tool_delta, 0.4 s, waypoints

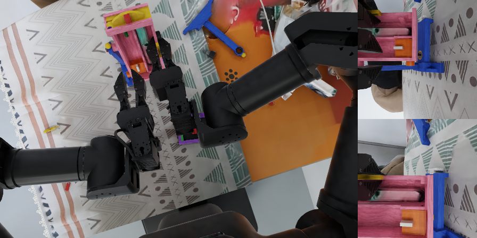R -55 652 208, -23 48 85, -96 0 -26, 7. L -133 648 113, -23 47 85, -97 -1 -26, 23. Camera 808, 1 100 -1, 100 -1 0

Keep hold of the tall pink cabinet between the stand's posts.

R500500500500500500493 L496501552500500499501
